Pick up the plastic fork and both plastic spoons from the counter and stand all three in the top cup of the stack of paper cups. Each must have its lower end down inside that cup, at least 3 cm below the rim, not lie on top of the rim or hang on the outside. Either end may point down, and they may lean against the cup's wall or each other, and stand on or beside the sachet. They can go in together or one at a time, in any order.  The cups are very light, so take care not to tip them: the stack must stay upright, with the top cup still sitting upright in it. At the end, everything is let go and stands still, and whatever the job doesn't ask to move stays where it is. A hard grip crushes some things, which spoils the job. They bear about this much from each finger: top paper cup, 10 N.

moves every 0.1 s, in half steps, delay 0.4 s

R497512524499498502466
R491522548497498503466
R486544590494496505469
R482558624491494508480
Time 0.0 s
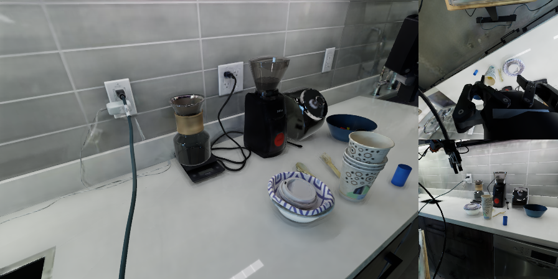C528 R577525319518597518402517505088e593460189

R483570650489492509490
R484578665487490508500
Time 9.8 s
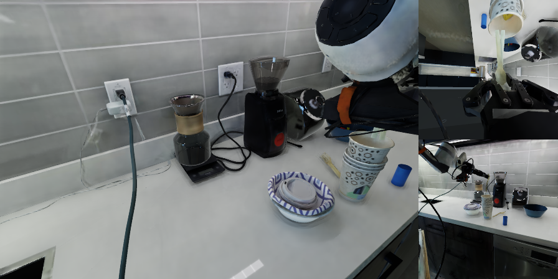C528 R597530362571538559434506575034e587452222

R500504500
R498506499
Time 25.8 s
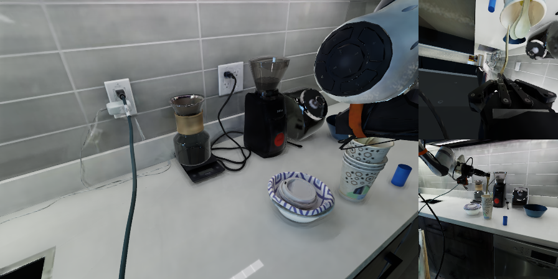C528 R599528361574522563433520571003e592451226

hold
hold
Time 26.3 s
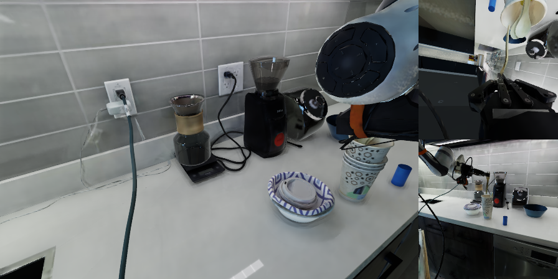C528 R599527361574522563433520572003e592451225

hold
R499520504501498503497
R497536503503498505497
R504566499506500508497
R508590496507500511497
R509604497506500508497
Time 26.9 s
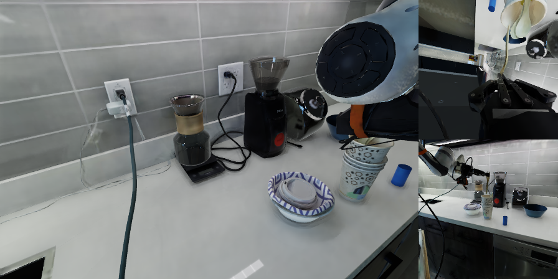C528 R599527361574522564433519572003e592451225

R511608499
R510596501
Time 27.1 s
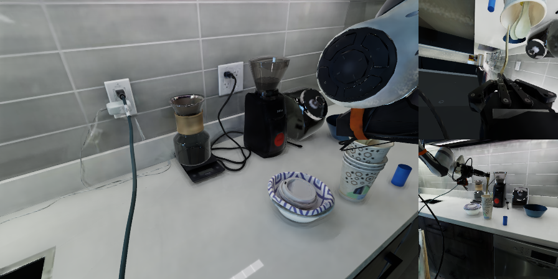C528 R600529360574521564433518572003e592451226

R509584505
R506566506
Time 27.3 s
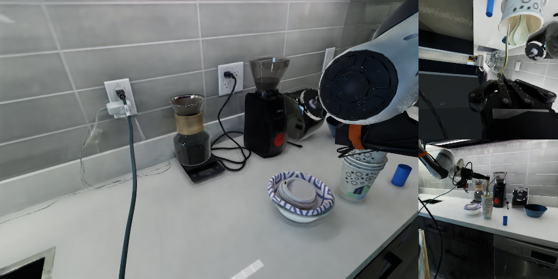C528 R600535359573522565432515572003e592451228

R505552506
R505532506
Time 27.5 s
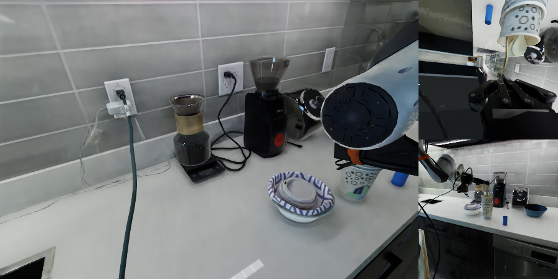C528 R601542359573522565432513572003e592451232

R503518505
R502508507
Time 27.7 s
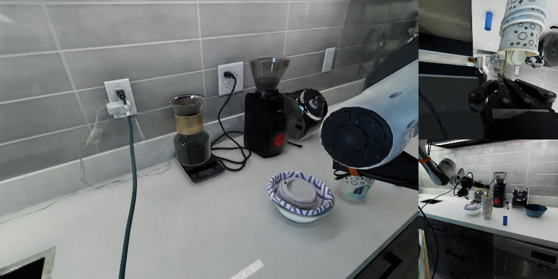C528 R601548358573522565432513572003e592451236

R502506507
R502504507
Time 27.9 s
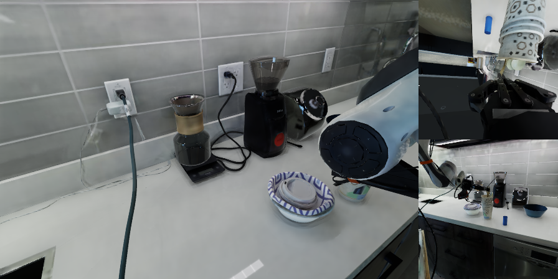C528 R602551358573522565432513572003e591452239

R502506507
R500506506
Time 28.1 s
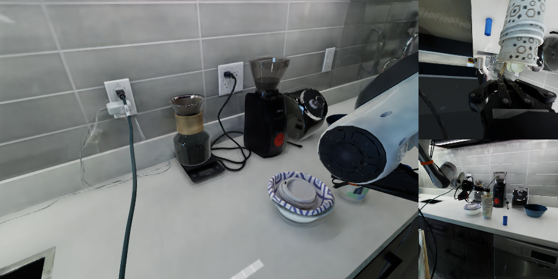C528 R602552358573522565432513572003e591452240

R498504506
R496502505
hold
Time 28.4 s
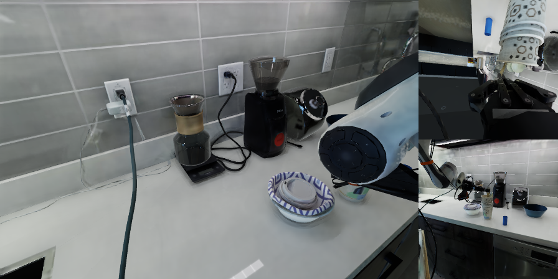C528 R602552358573522565432513572003e591452241

hold
hold
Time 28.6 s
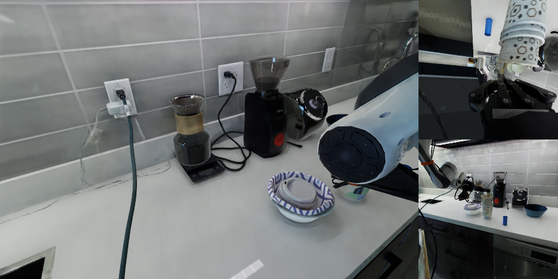C528 R602553359573522565432513572003e591452241

hold
hold
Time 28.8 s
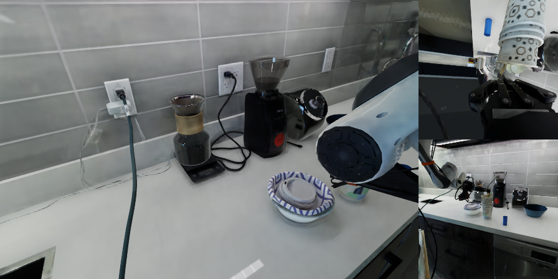C528 R602553359573522565432513572003e591452242

hold
hold
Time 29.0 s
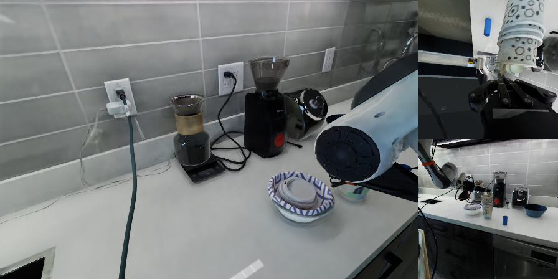C528 R602553360573522565432513572003e591452242

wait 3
R501498496498500499540
R501498498500500500540
R501498498498500499537
R501498496498500499528
R501498496498500499518
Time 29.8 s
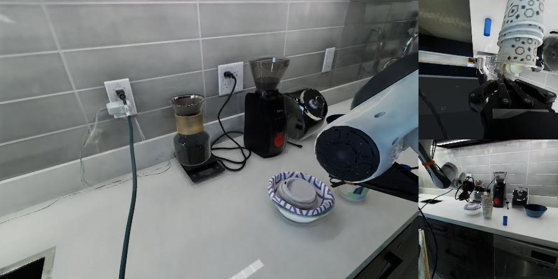C528 R602553360573522565432513572003e591452242

R501498496498500499509
R501498496
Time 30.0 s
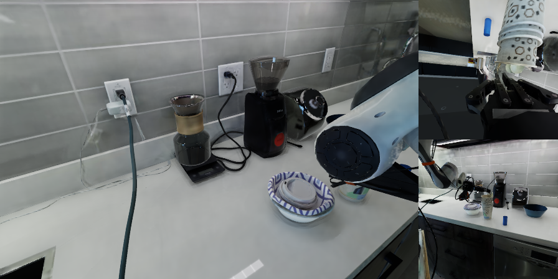C528 R602553360573522565432513572017e591452242

R501498496
R501498496
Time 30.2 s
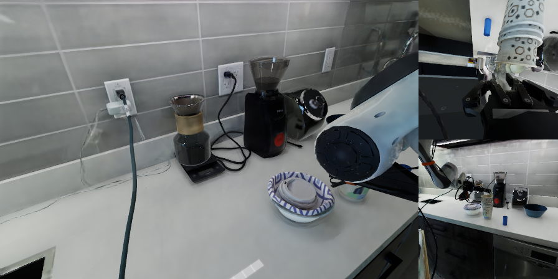C528 R602553360573522565432513572040e591452242

R501498496
R501500496
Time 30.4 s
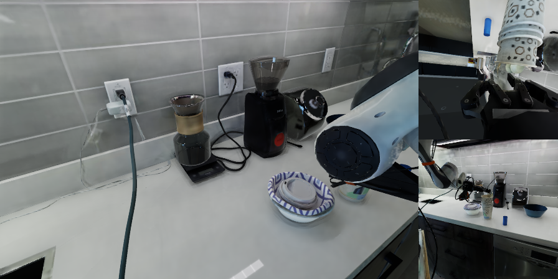C528 R602553360573522565432513572045e591452242

R501500496
hold
hold
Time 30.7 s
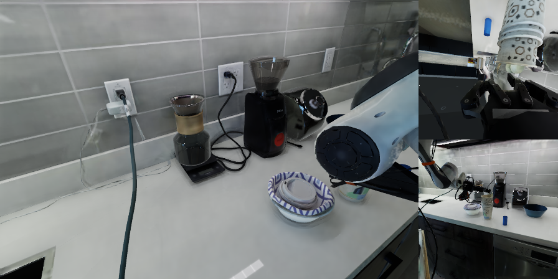C528 R602553360573522565432513572045e591452242

hold
R488498490
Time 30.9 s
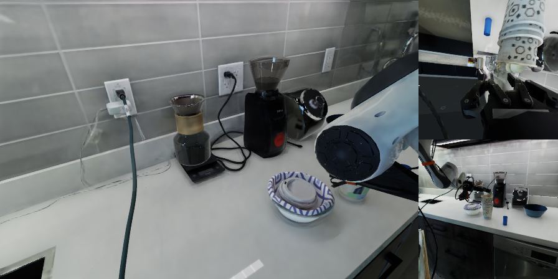C528 R602553360573522565432514572045e591452242

R479494481
R458482466
R443470453
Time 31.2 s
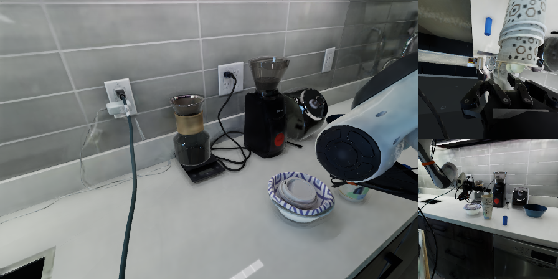C528 R602553359573522565432514572045e591452242

R437456447
R440446445
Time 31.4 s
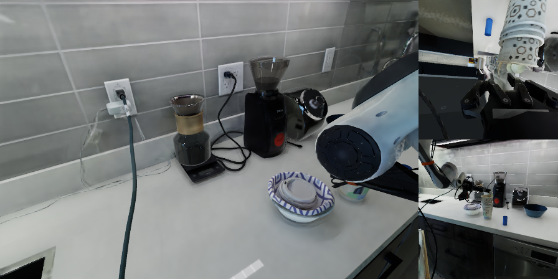C528 R602553359573523564432514572045e591452241

R456448455
R469456465
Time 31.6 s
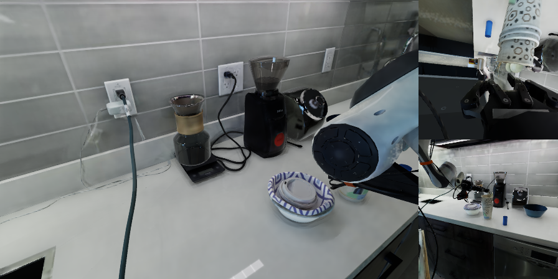C528 R599553357573524564432514572045e591452239

R486472479
R495484488
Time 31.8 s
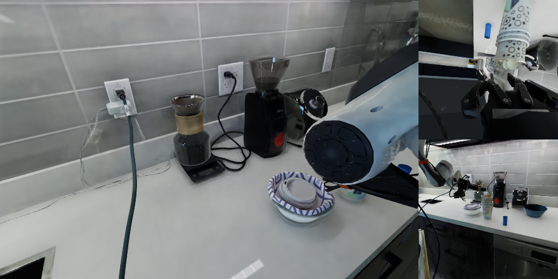C528 R594550353573525564432514572045e590451235

R497492495
R499496497
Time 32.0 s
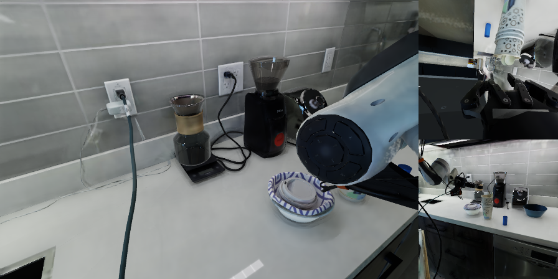C528 R591547350572525564432513572045e590451232

R496498499
R496498499
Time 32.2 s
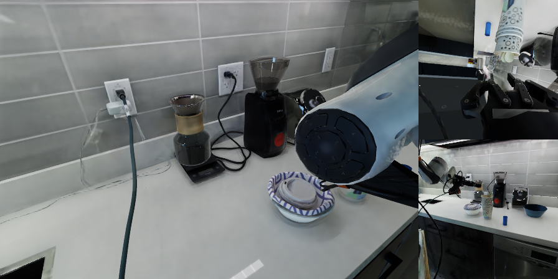C528 R589544348572524565431513572045e590451228

R496498499
R496500499
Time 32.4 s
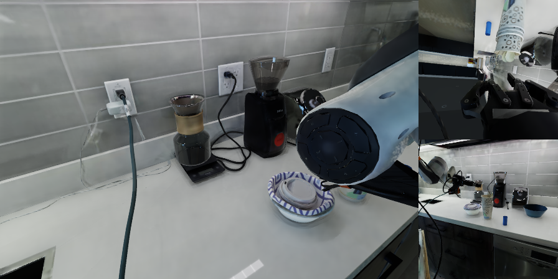C528 R589544348572524565432513572045e590451227

hold
hold
R499504502
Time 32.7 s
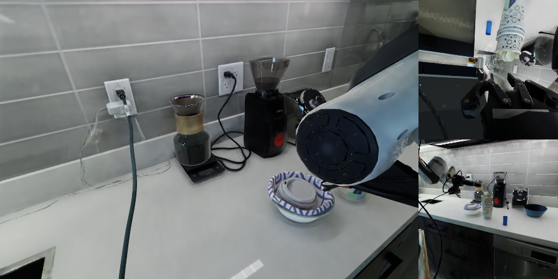C528 R589544348573523565432513572045e590451227

R501504503
R501504503
